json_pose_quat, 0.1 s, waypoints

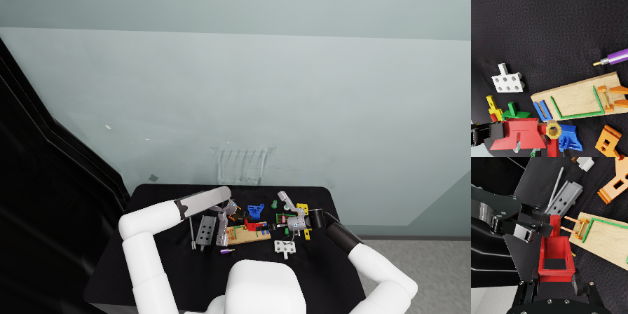R 448 -54 199, 8 85 -52, 49 -49 -72, 42. L 489 25 202, 16 -47 -87, 22 88 -43, 30. Camera -79 65 1197, 70 2 -71, 5 -100 3
{"right": {"position": [0.448, -0.054, 0.199], "rotation": [0.464, -0.848, -0.202, -0.157], "gripper": 0.042}, "left": {"position": [0.489, 0.025, 0.202], "rotation": [0.106, 0.090, 0.963, -0.232], "gripper": 0.030}}

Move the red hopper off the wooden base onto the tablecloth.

{"right": {"position": [0.448, -0.054, 0.198], "rotation": [0.465, -0.849, -0.200, -0.153], "gripper": 0.000}, "left": {"position": [0.486, 0.042, 0.234], "rotation": [0.109, 0.090, 0.962, -0.234]}}
